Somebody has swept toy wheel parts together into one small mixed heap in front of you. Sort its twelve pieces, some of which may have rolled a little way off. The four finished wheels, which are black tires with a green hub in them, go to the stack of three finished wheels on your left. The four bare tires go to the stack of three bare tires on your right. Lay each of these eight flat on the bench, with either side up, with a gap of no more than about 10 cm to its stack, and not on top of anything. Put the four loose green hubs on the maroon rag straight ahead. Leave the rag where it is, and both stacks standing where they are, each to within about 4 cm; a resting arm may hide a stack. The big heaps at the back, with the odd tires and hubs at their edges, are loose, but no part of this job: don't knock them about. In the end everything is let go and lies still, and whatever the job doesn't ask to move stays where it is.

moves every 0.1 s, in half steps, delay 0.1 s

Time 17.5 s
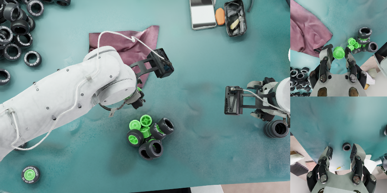C582 R568721274483598509504491600066e631623225 L492723284521598503545493411035e416641239

R372504428509454509500 L431524604510494499490
R374502428509452509500e470546531 L433532601510494497490
R375502431509452511500e464552532 L448554576508494499490
R372502428506454513500 L463570554506494501490e544530501
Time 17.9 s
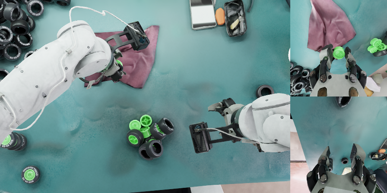C582 R544721262475596511472482594066e626629231 L479729304523597511548499412035e418640241

R374502428506456513500 L483568520e541532497
R374502428505458513500 L496554502
R389504434503466510500 L502526498498500498515
R406502444503472508500e440550527 L500510496498500500515
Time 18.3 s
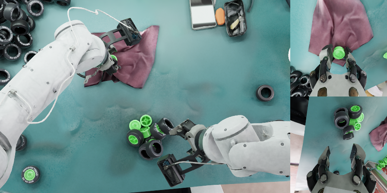C582 R519721250464593506448475582066e616638238 L475740309523596513550500413036e424644241

R448502467502484502500e465534510 L500502498500500500512
R479502487
hold
hold
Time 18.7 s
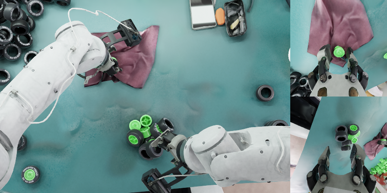C582 R510721245462592504441473576066e610643241 L475741309523596513549500413049e424644241

R498500496
R498500496
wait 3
R486518500 L500472500
R472538501 L500444500
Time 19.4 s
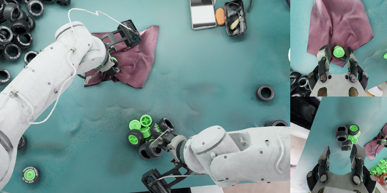C582 R510722244462592504441473576066e609644242 L475740308523597513549500413049e423644240

R470550498 L493414495
R476552499 L486402484
R484542500 L477418475
R488532499 L474438467
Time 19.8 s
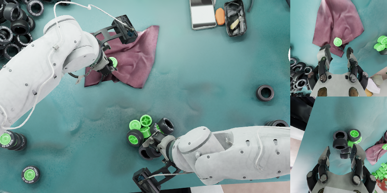C582 R504731245462592504441473576066e603648243 L472725306522597513550500413049e414639239

R494516499500500502469 L483470478
R498508498500500502469 L497488494e491506491
R502502500500502500480 L504496500e502510496
R504502500498502500487 L506498499
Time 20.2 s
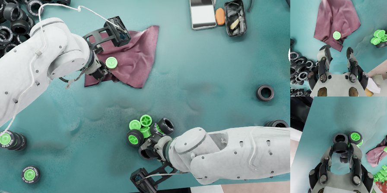C582 R503733244461592504441472575049e601650243 L469720302522597513550500413049e407637235

R504474500498502500488 L504498498
R502446502500500500488
R497426506
R500424504
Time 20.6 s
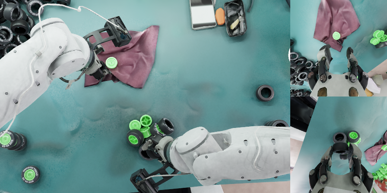C582 R503727244462592503441473576048e602648243 L469720302523596513550500413049e407638235

R500454504e508494497
R499482506e503504494
hold
hold
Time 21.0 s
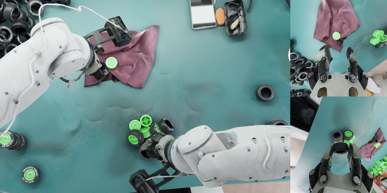C582 R503719244461592503441472576048e604646243 L470720302523596513550500413049e407638235

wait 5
R537504515501504492490
R575510531502506484490
R609514551505510476490
R622514557507514473490
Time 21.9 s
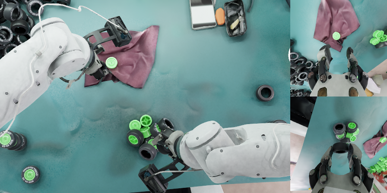C582 R513721248468595505441476577048e609644242 L470720302523596513550500413049e407638235

R630514558506516470490
R628514556504516468490
R630516560504518466490e531482478
R630516560504518466490e525486479
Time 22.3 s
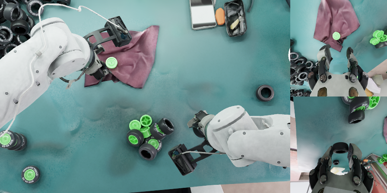C582 R538723260490599511445485582048e617637238 L470720302523596513550500413049e407638235

R628520556502518470490
R626522556500518470490
R609548549501518472490
R586572539501516476490
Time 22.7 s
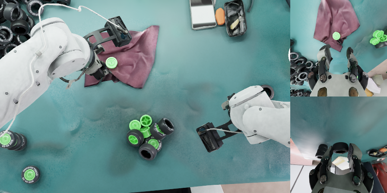C582 R564728271514598512453496588048e620635235 L470720302523596513550500413049e407638235

R545574513497508488490
R514560504
R498532498500500500519
R498510498500500500519
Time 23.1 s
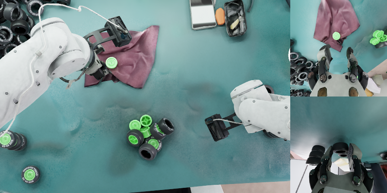C582 R572740274522597511458499591050e617638236 L470720302523596513550500413049e407638235

R496498500500500500515e497488512
R496494500e499486512
R488462503500498504500
R480432500497498508500
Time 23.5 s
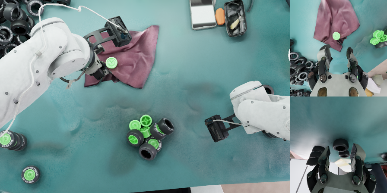C582 R572739274522597510458500591066e617637238 L470720302523596513550500413049e407638235

R442436495491496525500
R406452491483492542500
R397476485478490548500
R403492488478492548500
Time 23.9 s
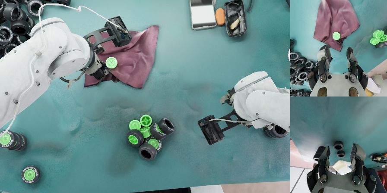C582 R558729271501600501454500589066e620633237 L470720302523596513550500413049e407638235

R405502488474492545500
R405504486474492545500e475508525
R401504486474492545500e466510532
R403504484473490543500
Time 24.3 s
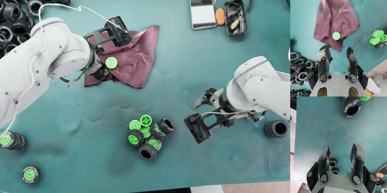C582 R538729267467593481448499586066e616635240 L470720302523596513550500413049e407638235

R407504485475490537500
R413506485478492532500
R451506492488496517500e465510524
R482504500e484496514
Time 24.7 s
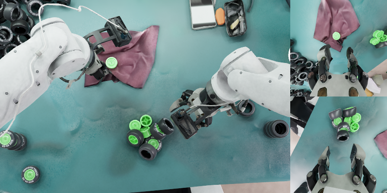C582 R521729264448578465443499582066e608640245 L470720302523596513550500413049e407638235

hold
hold
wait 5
R485518492
R472534482
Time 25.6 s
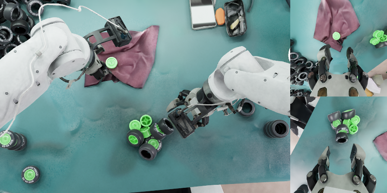C582 R519730264447577465443499582066e606640247 L470720302523596513550500413049e407638235

R467544474
R471544474e468508518
R478536481e471498521
R488526486
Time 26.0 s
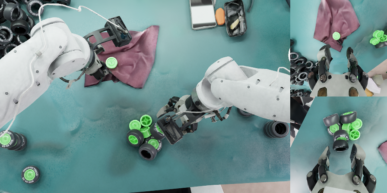C582 R513738260446577465444499583066e601643248 L470720302523596513550500413049e407638235

R495514495500500500469
R497506496500500500469
R500502496500500500480e494484513
R502500496500500500485e492480515
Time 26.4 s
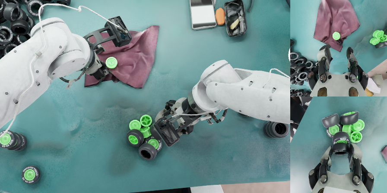C582 R511740260446577465444499583051e598642250 L470720302523596513550500413049e407638235

R502472496500498498486
R502444496500498498486
R502428502
R502426504
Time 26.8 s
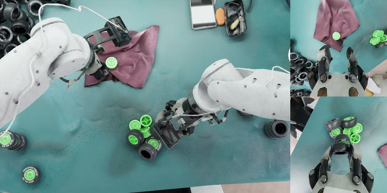C582 R511733259447577464443500582050e600637252 L470720302523596513550500413049e407638235

R500454502
R500482502e503480506
Re497488506
hold
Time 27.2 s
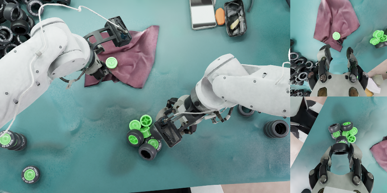C582 R511726259447577465444499583050e603633252 L470720302523596513550500413049e407638235

hold
hold
R536502486505506491490
R571504476512514481490
R607506465518522468490
